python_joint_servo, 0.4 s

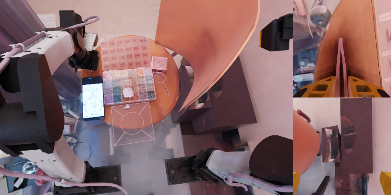R joints -40 90 110 -88 -18 -35, 278 -343 306, 47 1 -88, -1 -100 -1, 94. L joints -1 114 74 -36 5 11, 412 161 16, 25 -7 -97, -21 -98 2, 12. Camera 62 16 625, 31 -8 -95, -11 -99 5
right.servo_j([-0.698, 1.569, 1.915, -1.529, -0.306, -0.615])
right.gripper.move(0.094)
left.servo_j([-0.021, 1.983, 1.288, -0.628, 0.080, 0.184])
left.gripper.move(0.012)

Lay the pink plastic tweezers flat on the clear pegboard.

left.servo_j([-0.078, 1.753, 1.252, -0.724, 0.073, 0.163])
left.gripper.move(0.000)
